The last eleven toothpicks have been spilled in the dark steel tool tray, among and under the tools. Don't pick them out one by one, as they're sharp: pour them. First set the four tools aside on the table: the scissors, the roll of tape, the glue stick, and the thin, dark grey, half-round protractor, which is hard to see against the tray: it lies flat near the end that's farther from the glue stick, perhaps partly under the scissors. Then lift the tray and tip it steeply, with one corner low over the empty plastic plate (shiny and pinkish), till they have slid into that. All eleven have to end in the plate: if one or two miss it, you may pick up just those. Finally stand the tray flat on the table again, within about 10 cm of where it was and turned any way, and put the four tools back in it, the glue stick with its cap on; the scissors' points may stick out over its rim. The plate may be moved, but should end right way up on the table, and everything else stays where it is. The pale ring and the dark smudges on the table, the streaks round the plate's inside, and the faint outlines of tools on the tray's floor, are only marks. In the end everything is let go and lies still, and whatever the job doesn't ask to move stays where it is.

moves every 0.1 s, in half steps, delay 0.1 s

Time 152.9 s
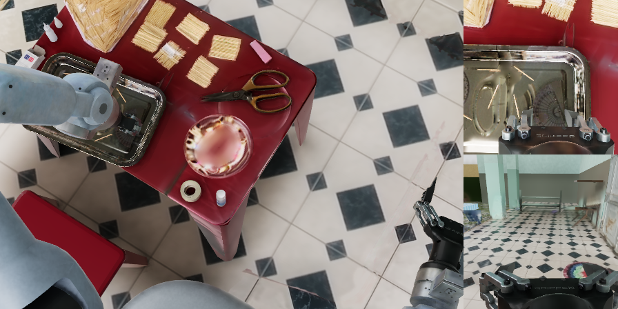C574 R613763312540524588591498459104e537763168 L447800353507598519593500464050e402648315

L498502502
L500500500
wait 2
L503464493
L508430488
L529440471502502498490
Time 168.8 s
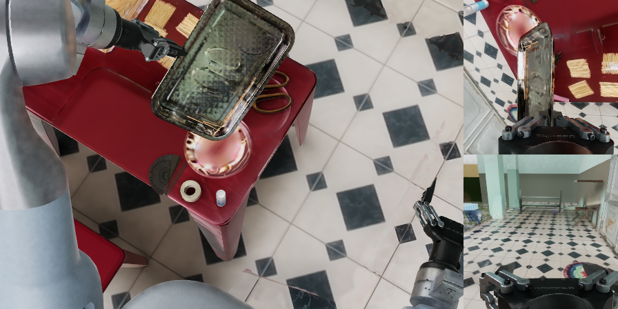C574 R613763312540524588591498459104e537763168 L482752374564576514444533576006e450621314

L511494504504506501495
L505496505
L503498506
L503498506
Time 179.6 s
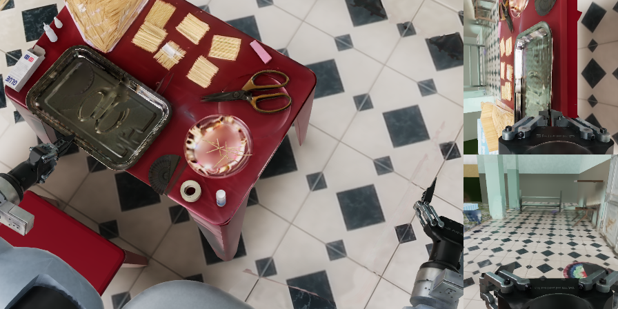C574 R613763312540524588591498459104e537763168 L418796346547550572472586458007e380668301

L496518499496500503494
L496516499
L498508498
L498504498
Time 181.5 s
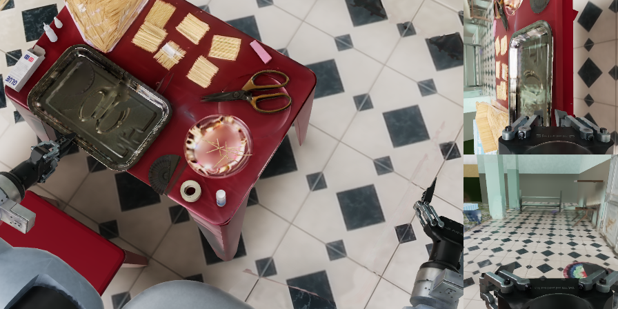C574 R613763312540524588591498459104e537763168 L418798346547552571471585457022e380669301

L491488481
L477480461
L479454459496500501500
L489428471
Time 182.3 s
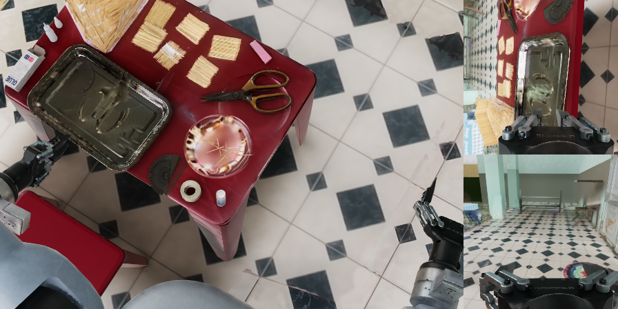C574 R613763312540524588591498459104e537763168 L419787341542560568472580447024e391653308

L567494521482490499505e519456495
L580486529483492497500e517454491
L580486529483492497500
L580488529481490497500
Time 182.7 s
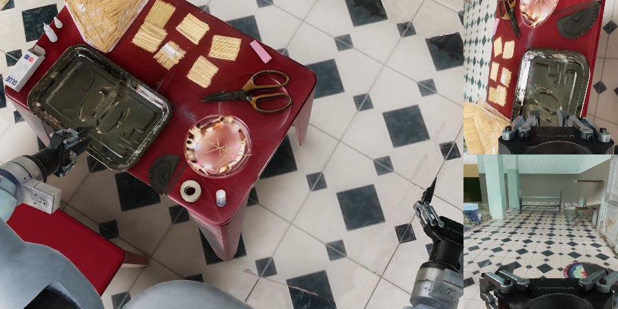C574 R613763312540524588591498459104e537763168 L431787345537569562476571434028e395645308

L580486529481492497500
L578488529481492497505
L578488531482490499505
L578488529484492499500
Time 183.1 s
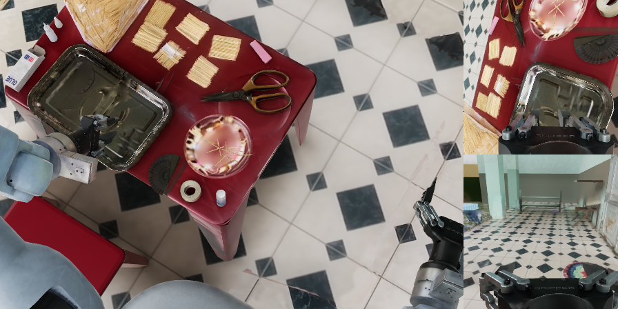C574 R613763312540524588591498459104e537763168 L444787349532579552483559421031e398640307

L580488531484492499500
L576494531482490499500
L574494532483492497500
L570496530484490499500
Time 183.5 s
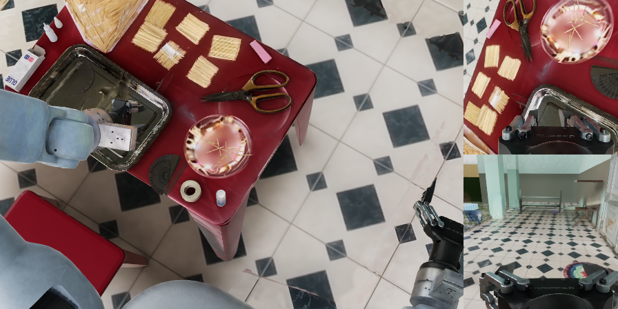C574 R613763312540524588591498459104e537763168 L459786354528586542489547412033e398641309

L571500532482490499500
L574500530482490499500e526526534
L569502533482490501505e544518541
L574502530482490499505
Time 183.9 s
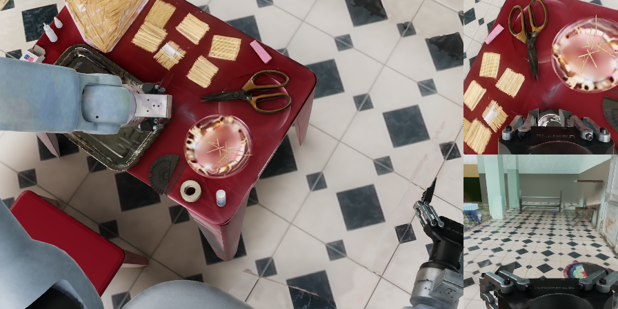C574 R613763312540524588591498459104e537763168 L472786358525592531497533406034e403646314

L569504533484492501500
L566506531482492501500
L566508531480490501500
L562508532484490501500e585502534
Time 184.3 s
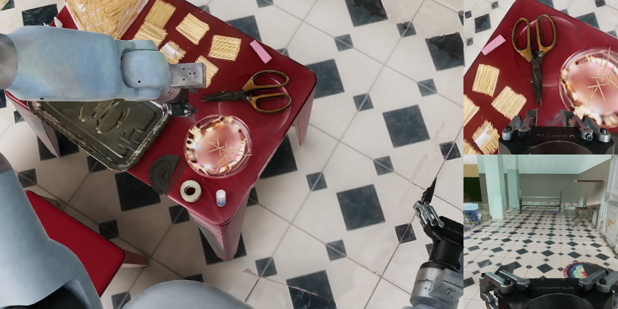C574 R613763312540524588591498459104e537763168 L486787362523596518504517402038e415647322

L539506524492494501500e563498522
L530506519494496501500
L531506513490496502500
L533504517492496501500
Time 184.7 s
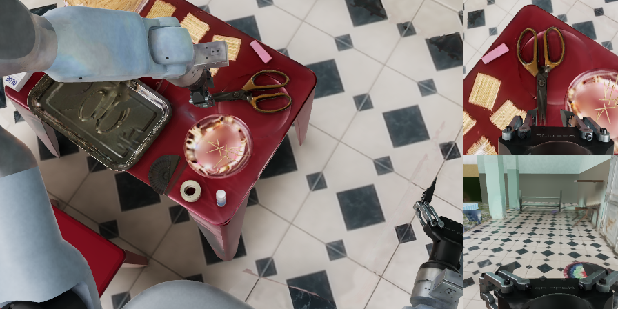C574 R613763312540524588591498459104e537763168 L494788366522597510509508401038e427648327

L527504516494496501500
L520506511e540498507
L518504509496498501500e539494505
L512504508
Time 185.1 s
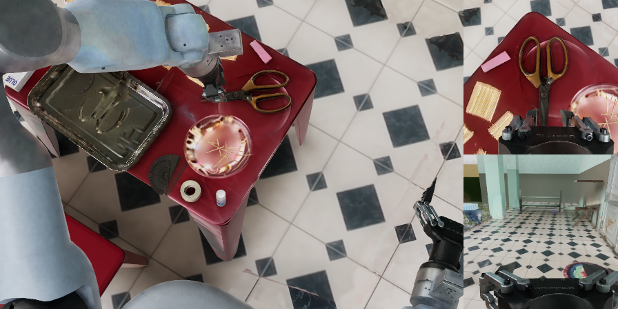C574 R613763312540524588591498459104e537763168 L500789368522597506511503401038e434649329

L508506511498498500500
L511506506496498501500
L515504507496498501500
L511502506e525496502
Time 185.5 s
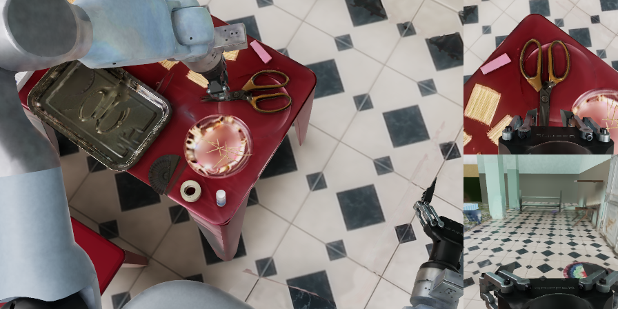C574 R613763312540524588591498459104e537763168 L502789369522598503513500401038e437649330

L503502504e518494499
L496502501
hold
hold
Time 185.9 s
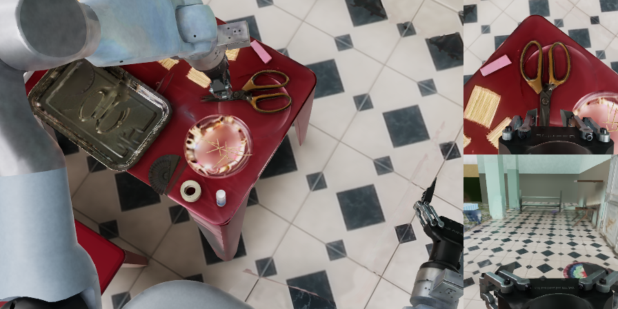C574 R613763312540524588591498459104e537763168 L502789369522598502513499401038e440649330

hold
hold
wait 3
L507518503
L509532505500498500500
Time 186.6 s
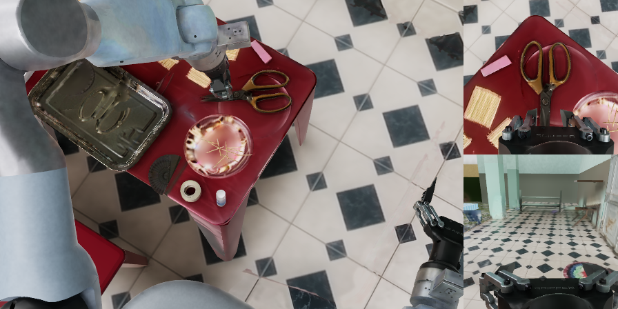C574 R613763312540524588591498459104e537763168 L503790370522598503513500401038e440649330

L509538503
L509530503
L509522503500498500500
L507518503
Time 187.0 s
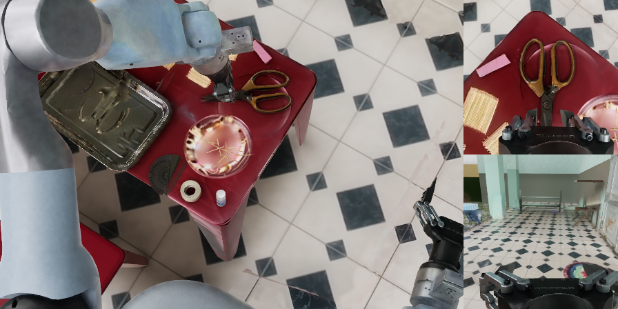C574 R613763312540524588591498459104e537763168 L504796370521598503514500401038e443653331

L506518501e517508503
L506516501e519506503
L500516502
L498518502
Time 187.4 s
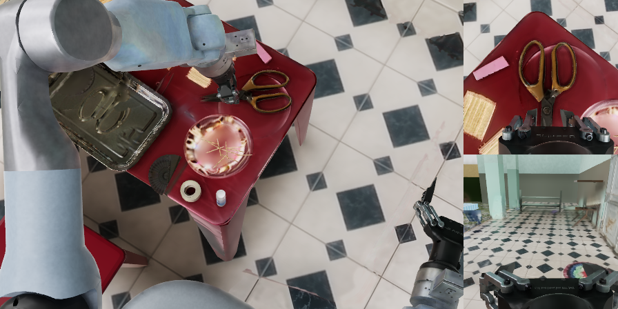C574 R613763312540524588591498459104e537763168 L506798370522598503514500401038e446655332

L500514502
L500508500500498500462
L502502502502498500462
L502502500500500500473
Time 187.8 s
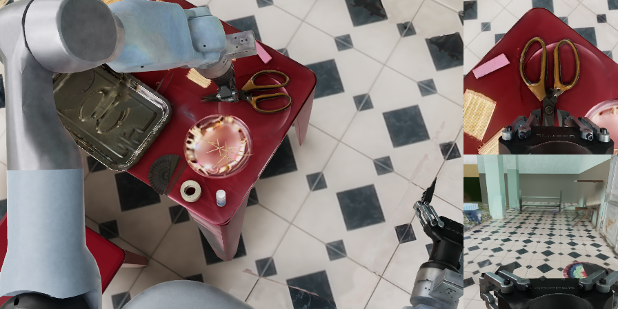C574 R613763312540524588591498459104e537763168 L506800371521598504515500401025e447656333

L502502498500500500479
L500502498500500500479
L500502498500500500479
hold
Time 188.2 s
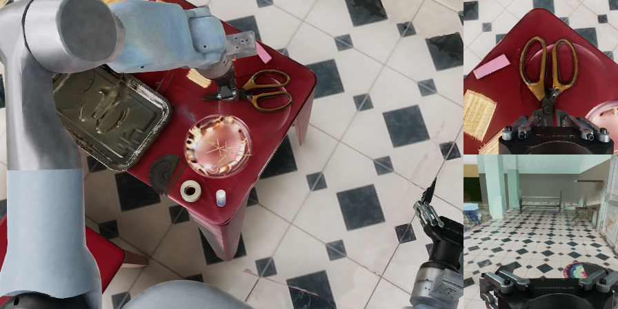C574 R613763312540524588591498459104e537763168 L506800371522598504515501401022e447655332

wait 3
L495456497
L493412497
L470416503502508498490
L445450501502514498490
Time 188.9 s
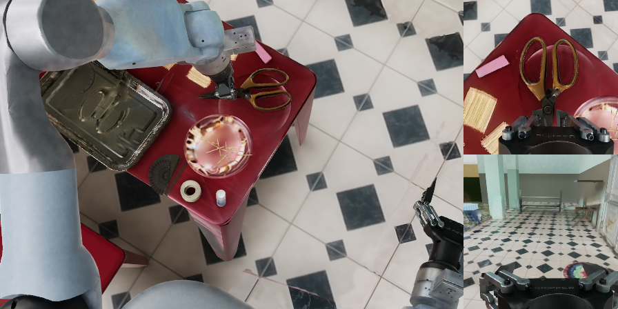C574 R613763312540524588591498459104e537763168 L504791369522598503514500401022e443650330

L432482493500510502490
L436486495500512500490
L436488493502514500490
L422494495502512500490
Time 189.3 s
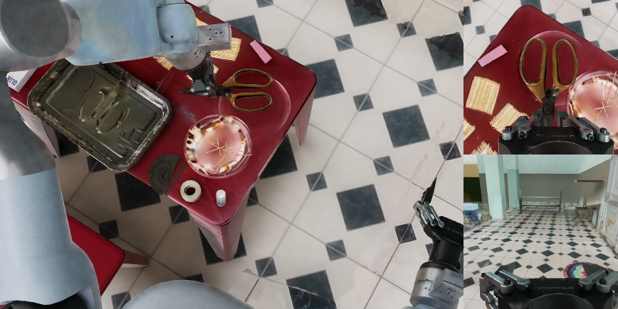C574 R613763312540524588591498459104e537763168 L492787368522598501503500400022e435645327

L450494494500510500490
L449492497500510500490e480486489
L440492496502514500490
L422494495500514500490
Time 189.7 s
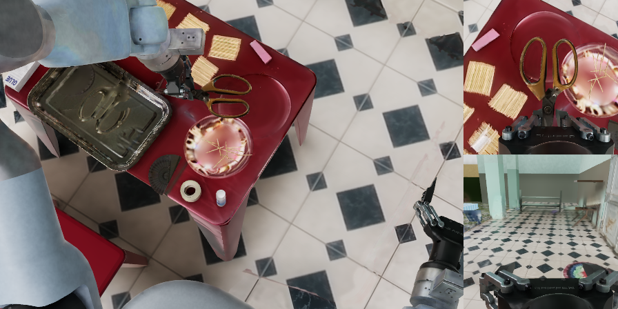C574 R613763312540524588591498459104e537763168 L480787366522598499494500400022e429642325

L446496495500508500490
L449494499502508500490
L440494494502514500490
L424496493500512500490
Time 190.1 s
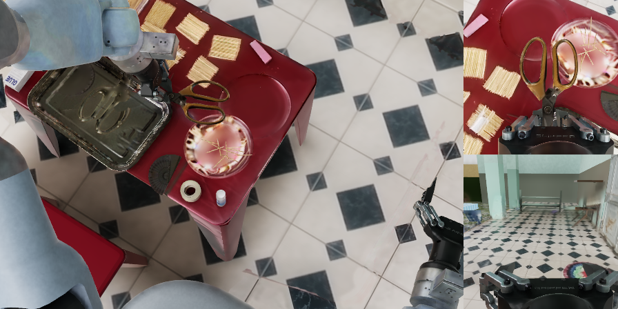C574 R613763312540524588591498459104e537763168 L468787364521598497485501401022e423641322

L449496497500508500490
L449494499500508500490
L438494496500514500490
L420496496502514500490
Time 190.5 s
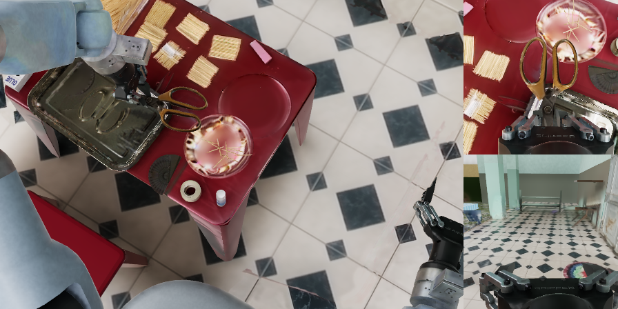C574 R613763312540524588591498459104e537763168 L455787361521598494475499403022e416640319

L445496499502508500490
L447496499502508500490
L439496498502514500490
L420498496500512502490
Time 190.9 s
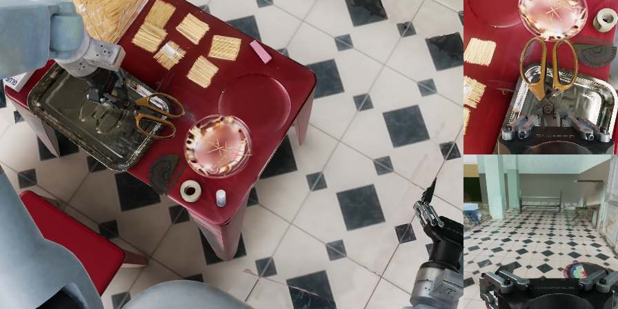C574 R613763312540524588591498459104e537763168 L445787360521598493467500406022e412640317

L447496499500508500490
L447500501502508500490
L439506498502512500490
L433510497500510502490
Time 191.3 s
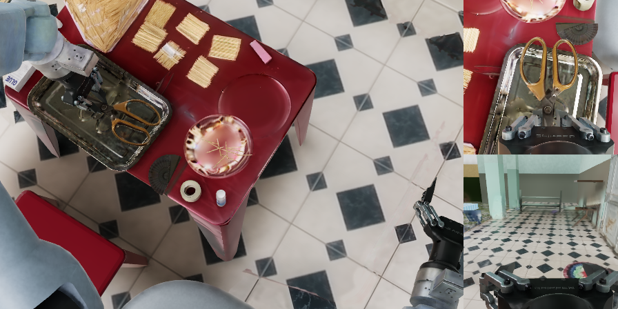C574 R613763312540524588591498459104e537763168 L433788358520598491459500409022e408641315

L460504503
L483516509502502500490
L493528507
L494532503
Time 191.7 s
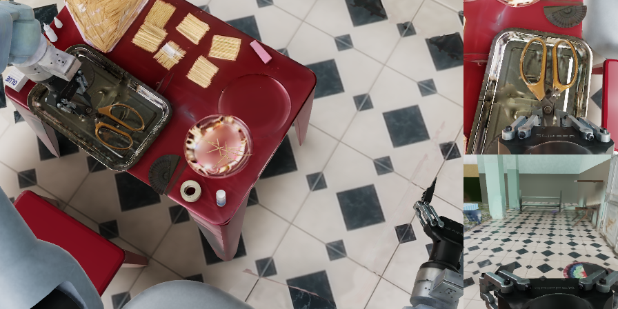C574 R613763312540524588591498459104e537763168 L425792357519598490455500411022e406644315

L497524505
L497518507
L497516507
L497514507
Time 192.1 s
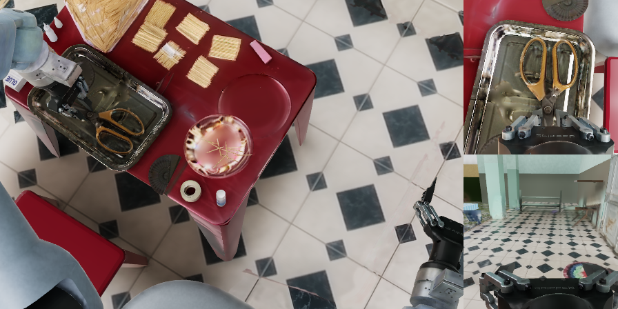C574 R613763312540524588591498459104e537763168 L425796357519598490455500411022e406647317

L497512505
L497512505
L497512507
L499506506
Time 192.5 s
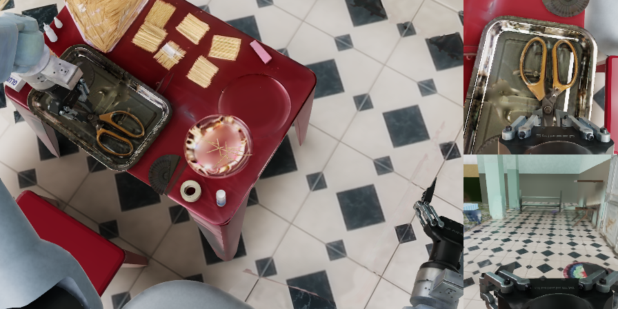C574 R613763312540524588591498459104e537763168 L425799357519598490455500411022e406649318

L499500506
L499498506
L499498506
L499498506
L499498504
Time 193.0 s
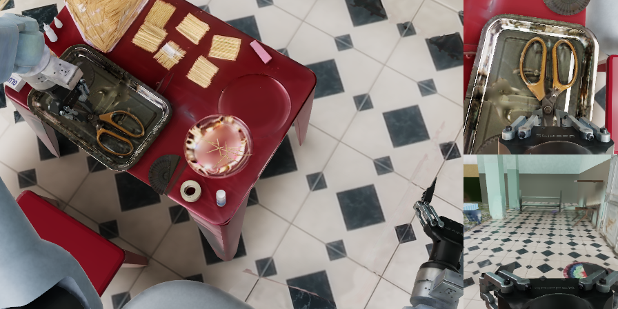C574 R613763312540524588591498459104e537763168 L425800357519598490455500411022e406650318

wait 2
L500500502500502500517
L500500502500502500517
L502500500500500500515
L500500498500500500505
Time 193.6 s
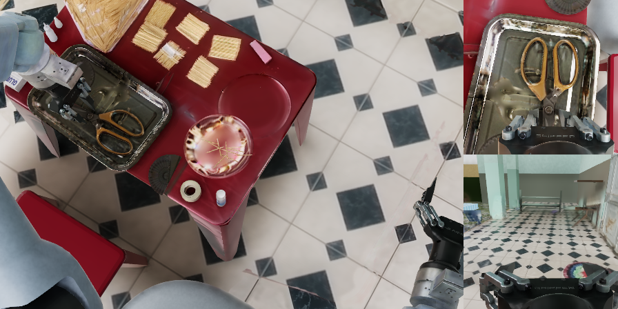C574 R613763312540524588591498459104e537763168 L425799358519598490455500411035e405650318

hold
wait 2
L502460498
L503422495500496500500
L515428493502484500500
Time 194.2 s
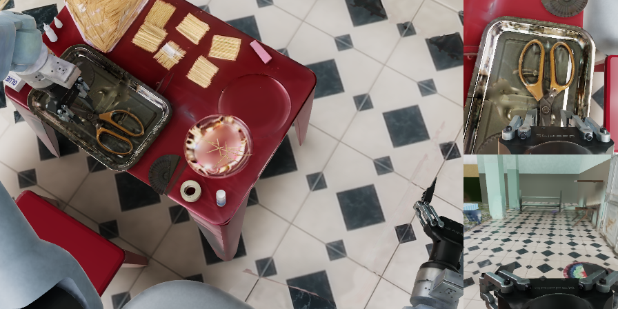C574 R613763312540524588591498459104e537763168 L424795357519598490455500410038e405647317

L522456484502476500500
L529480467498470500506
L531488468498466500506
L535494466500464500508
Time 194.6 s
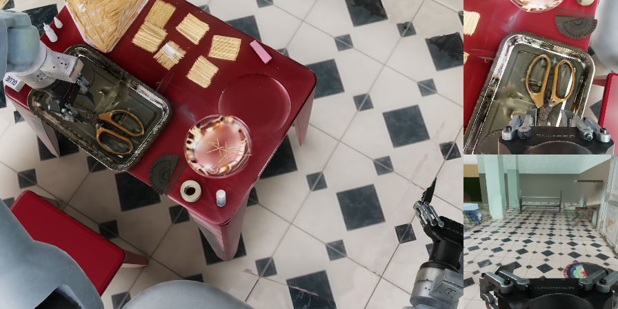C574 R613763312540524588591498459104e537763168 L429787354521598495473500404041e405638311

L533498466500464500505
L534498464498466500506
L533498466498464500500
L535498466500464500506
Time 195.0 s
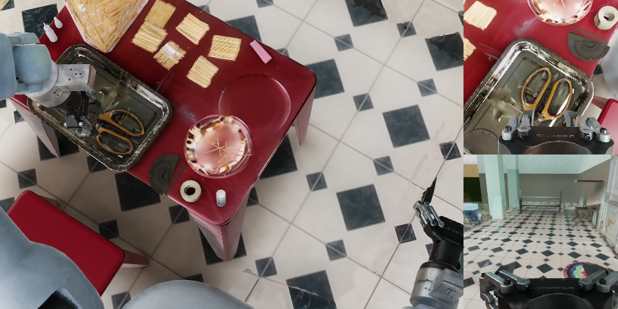C574 R613763312540524588591498459104e537763168 L435786348521598500500500400049e404634308

L534498464500464500500
L536500463498464498505
L536500463498466498500
L537502465500466498500
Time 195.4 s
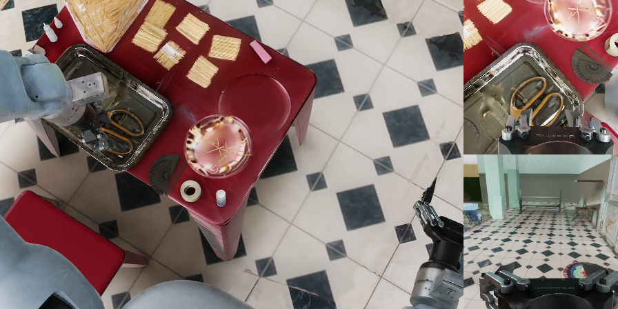C574 R613763312540524588591498459104e537763168 L442786342519598506527500404054e401633305

L539500465500464498500e471514487
L541502465498464498505
L543502466500466498505
L541502467500466498500
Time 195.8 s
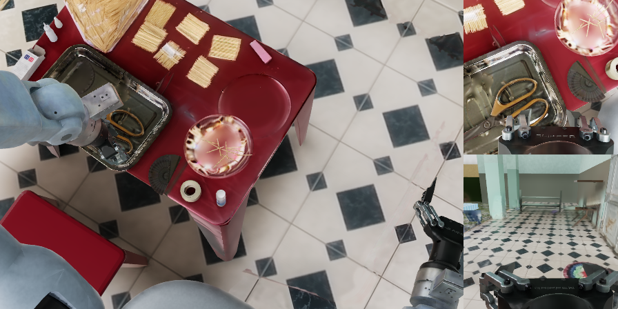C574 R613763312540524588591498459104e537763168 L448787336517598511553501415058e397636303

L540504463500466498500
L541506467500466498500
L542508462498466498500
L537508465498468498500
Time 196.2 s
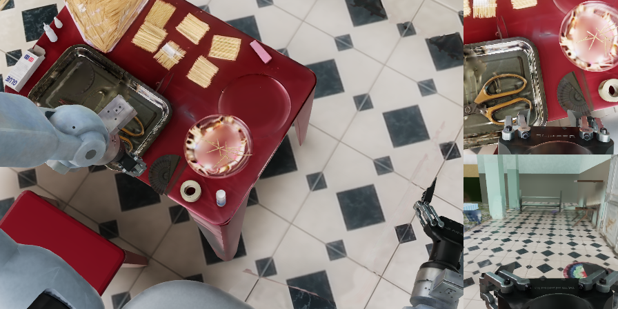C574 R613763312540524588591498459104e537763168 L454788330513598516573501432060e392643303

L534506472500474498500
L526506477500478498500
L520504484500488498500
L516502487498492498500
